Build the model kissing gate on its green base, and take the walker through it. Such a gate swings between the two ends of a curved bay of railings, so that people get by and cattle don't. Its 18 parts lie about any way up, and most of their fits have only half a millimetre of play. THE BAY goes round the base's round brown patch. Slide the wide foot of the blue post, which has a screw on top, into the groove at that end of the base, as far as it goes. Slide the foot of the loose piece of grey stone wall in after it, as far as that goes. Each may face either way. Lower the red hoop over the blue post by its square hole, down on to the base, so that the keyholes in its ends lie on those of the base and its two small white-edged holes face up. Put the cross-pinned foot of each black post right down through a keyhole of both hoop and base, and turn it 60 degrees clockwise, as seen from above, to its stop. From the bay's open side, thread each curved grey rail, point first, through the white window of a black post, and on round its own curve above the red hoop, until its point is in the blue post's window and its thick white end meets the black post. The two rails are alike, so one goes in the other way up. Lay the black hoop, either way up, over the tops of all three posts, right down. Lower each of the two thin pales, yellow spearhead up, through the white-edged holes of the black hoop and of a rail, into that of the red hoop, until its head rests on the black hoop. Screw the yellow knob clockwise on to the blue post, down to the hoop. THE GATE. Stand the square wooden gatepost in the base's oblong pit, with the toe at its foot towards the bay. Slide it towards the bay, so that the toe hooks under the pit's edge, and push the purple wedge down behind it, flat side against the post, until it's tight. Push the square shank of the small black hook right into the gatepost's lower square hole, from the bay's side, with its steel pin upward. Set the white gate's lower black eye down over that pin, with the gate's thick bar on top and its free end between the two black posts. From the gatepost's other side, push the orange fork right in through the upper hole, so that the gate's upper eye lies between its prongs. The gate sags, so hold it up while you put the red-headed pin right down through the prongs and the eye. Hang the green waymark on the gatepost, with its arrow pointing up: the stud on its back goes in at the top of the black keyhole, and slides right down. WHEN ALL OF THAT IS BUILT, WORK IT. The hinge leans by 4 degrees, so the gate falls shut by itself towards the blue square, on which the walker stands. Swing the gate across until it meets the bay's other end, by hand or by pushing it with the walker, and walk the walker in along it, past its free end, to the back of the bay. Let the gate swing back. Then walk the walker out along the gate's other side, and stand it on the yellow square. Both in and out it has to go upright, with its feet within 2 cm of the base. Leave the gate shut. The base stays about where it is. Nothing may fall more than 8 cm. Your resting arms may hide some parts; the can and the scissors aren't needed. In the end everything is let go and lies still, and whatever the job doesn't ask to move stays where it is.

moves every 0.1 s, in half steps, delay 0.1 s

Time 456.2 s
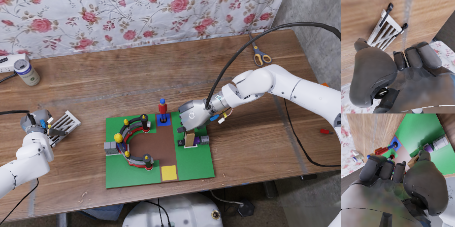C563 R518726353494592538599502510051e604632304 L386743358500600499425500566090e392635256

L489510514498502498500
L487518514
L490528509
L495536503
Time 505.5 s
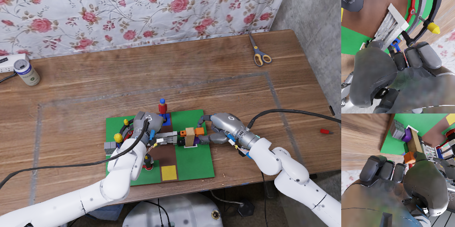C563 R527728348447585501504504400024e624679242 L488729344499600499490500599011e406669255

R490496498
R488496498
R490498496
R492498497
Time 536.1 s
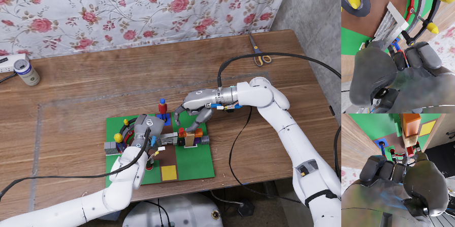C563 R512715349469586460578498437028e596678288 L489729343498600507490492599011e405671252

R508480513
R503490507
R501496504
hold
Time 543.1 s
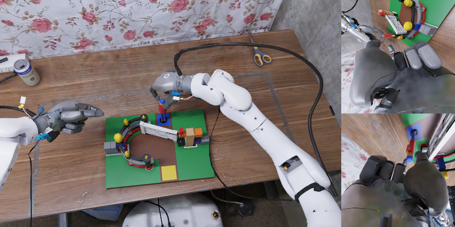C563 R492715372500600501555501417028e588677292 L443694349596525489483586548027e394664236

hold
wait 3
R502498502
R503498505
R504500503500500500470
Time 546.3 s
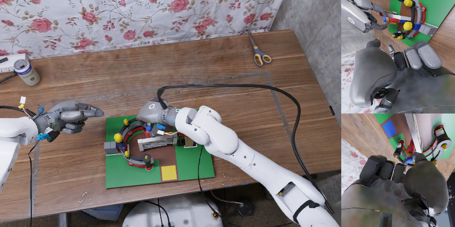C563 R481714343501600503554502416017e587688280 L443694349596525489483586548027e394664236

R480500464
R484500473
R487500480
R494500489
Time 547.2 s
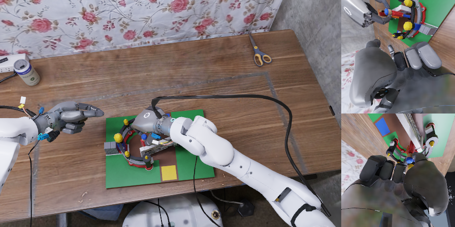C563 R477714337501600503555502416017e586691278 L443694349596525489483586548027e394664236

R494500489
R492500487
R490500484
R490500484
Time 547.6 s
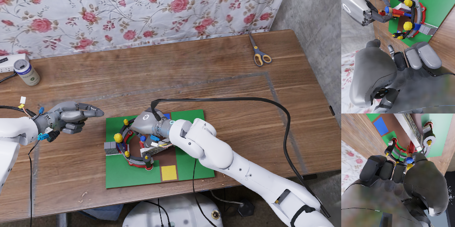C563 R476714335500600503554502416017e585691277 L443694349596525489483586548027e394664236

R492500487
R494500489
R497500493
R499500496
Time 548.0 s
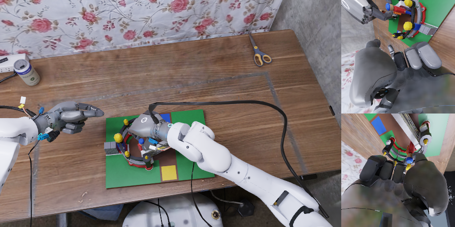C563 R475714333500600503555502416017e585692276 L443694349596525489483586548027e394664236

hold
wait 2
R498500498500504500500
R497498495502508502500
R485498491
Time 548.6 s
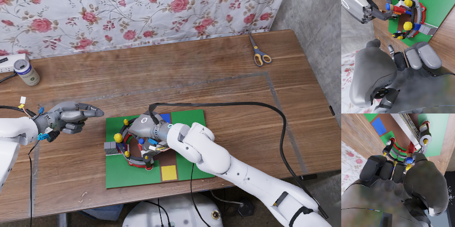C563 R475714333500600503553503415017e584692276 L443694349596525489483586548027e394664236

R477500490
R472500495
R471500501
R474500512
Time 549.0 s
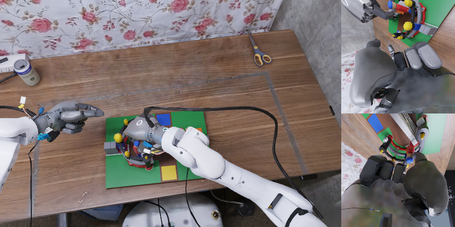C563 R470714331499600503552503415017e580693275 L443694349596525489483586548027e394664236

R474500520
R479500529
R480498533
R484498534
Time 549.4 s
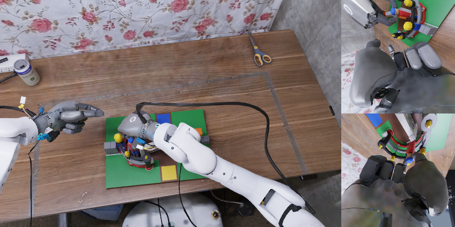C563 R466714335499600503552503415017e576692278 L443694349596525489483586548027e394664236

R486498534
R491498527
R496498522
R500496512
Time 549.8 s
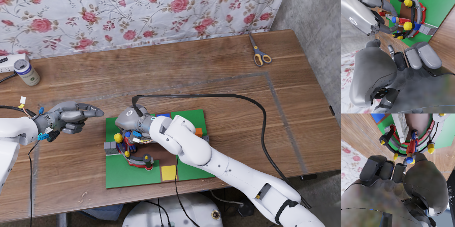C563 R463714340500600503552503415017e573691281 L443694349596525489483586548027e394664236

R501496508
R501496506
R501496506
R501496506
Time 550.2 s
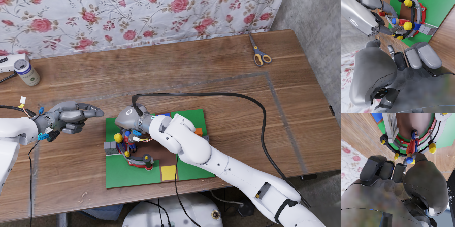C563 R463714340500600503552503415017e573690281 L443694349596525489483586548027e394664236

R501496506
R499496504
hold
hold
hold
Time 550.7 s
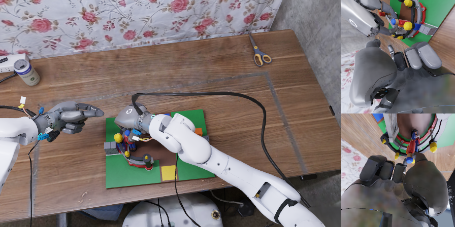C563 R463714341499600503552503415017e573690281 L443694349596525489483586548027e394664236

hold
R509500508498498498490
R516498513
R541498519
R562502517
R574502508
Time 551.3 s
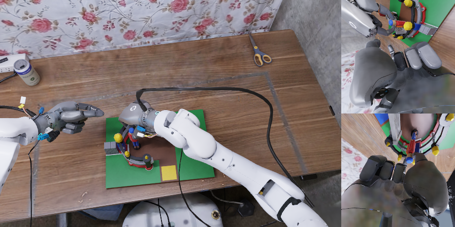C563 R468713343500600503553502415017e577689282 L443694349596525489483586548027e394664236

R573500498
R570500483
R565502472
R560502459
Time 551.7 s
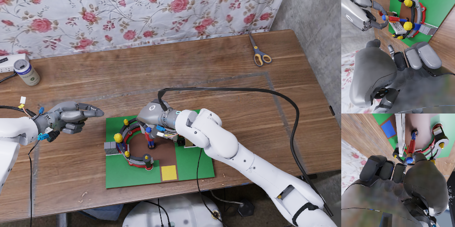C563 R482713342500600503552502415017e588690277 L443694349596525489483586548027e394664236

R555502450
R546502441
R541504436
R532504432
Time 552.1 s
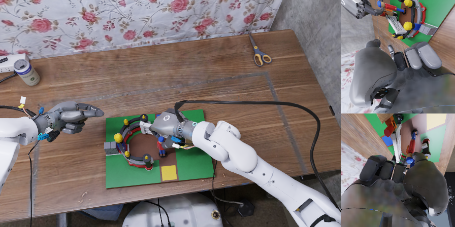C563 R493713333500600503552503415017e599690269 L443694349596525489483586548027e394664236

R526504431
R517502438
R513502447
R508502463
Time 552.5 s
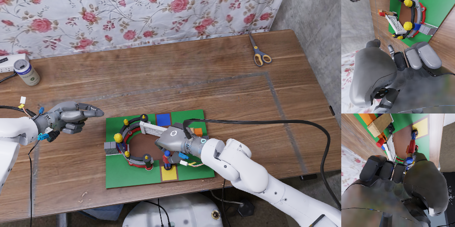C563 R497713321500600503552503415017e605691261 L443694349596525489483586548027e394664236

R504504474
R502504488e508494499
R501502494e507494505
R501502494
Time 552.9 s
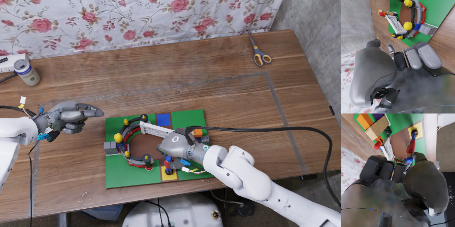C563 R498713317500600503552502415017e607691258 L443694349596525489483586548027e394664236

R499502494
R499502494
R499502494
R499502496
hold
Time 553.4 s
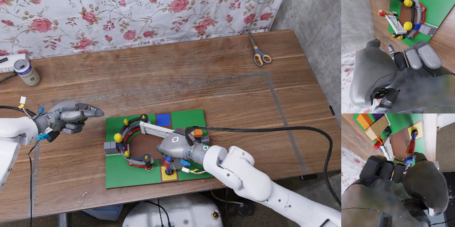C563 R498713317500600503552502415017e607690258 L443694349596525489483586548027e394664236

hold
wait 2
R502504498
R503508496
R502508498
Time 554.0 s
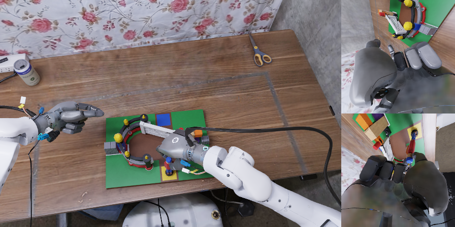C563 R498714316500600503552502415017e607690258 L443694349596525489483586548027e394664236

R500506500
R500504502
hold
hold
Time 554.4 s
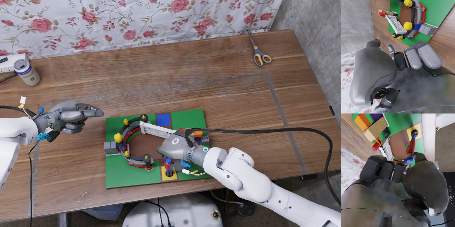C563 R498715316500600502552502415017e608690258 L443694349596525489483586548027e394664236

hold
R500500500500498500523
R500500500500498500523
R502500502500500500514
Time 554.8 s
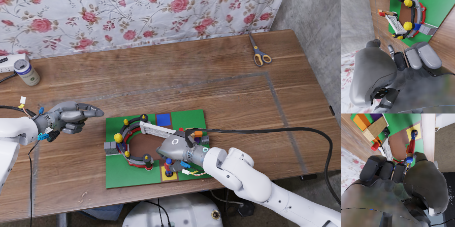C563 R498715316500600502553502415027e608690258 L443694349596525489483586548027e394664236

R501500504
R502498502
hold
hold
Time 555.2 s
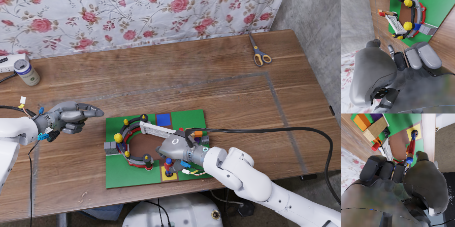C563 R498715316500600502553502415034e608690258 L443694349596525489483586548027e394664236

R500492500
R500484500
R500474500
R498470500
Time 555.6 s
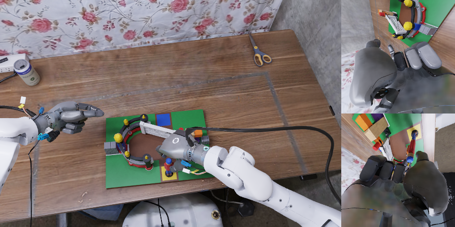C563 R499713316501600502553501415034e608690259 L443694349596525489483586548027e394664236

R496462499
R498458500
R498464502
R498476502
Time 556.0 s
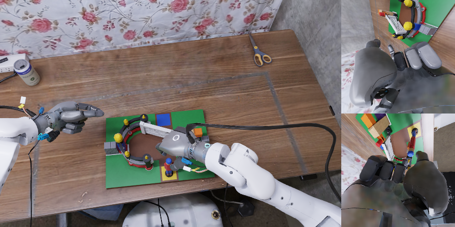C563 R499707316501600502553501415034e607689261 L443694349596525489483586548027e394664236

R496488499e504490513
R496494499e507492509
hold
R499500496
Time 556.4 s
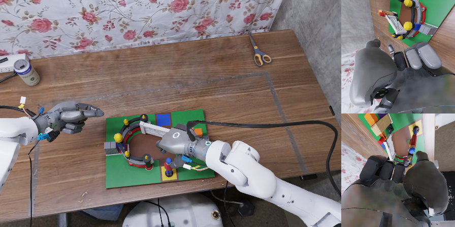C563 R498704316500600503553502415034e607688264 L443694349596525489483586548027e394664236

R499502496
hold
hold
hold
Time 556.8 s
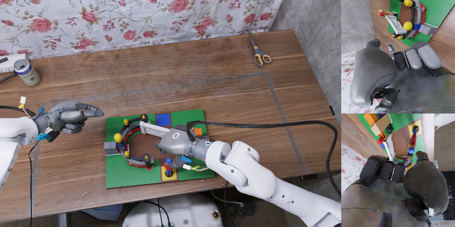C563 R498704316500600502553502415034e607688264 L443694349596525489483586548027e394664236

hold
hold
hold
hold
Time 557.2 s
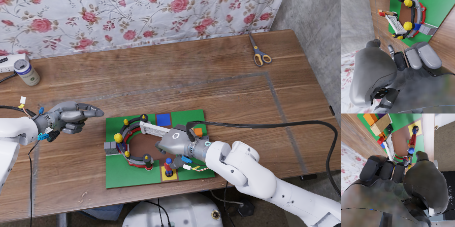C563 R498705316500600502553502415034e607688264 L443694349596525489483586548027e394664236

hold
hold
hold
hold
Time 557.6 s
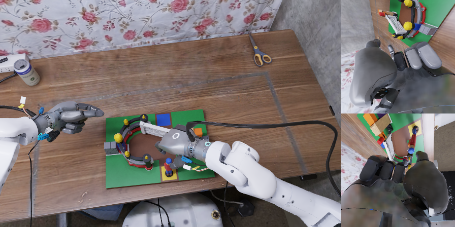C563 R498705316500600502553502415034e607688264 L443694349596525489483586548027e394664236

done
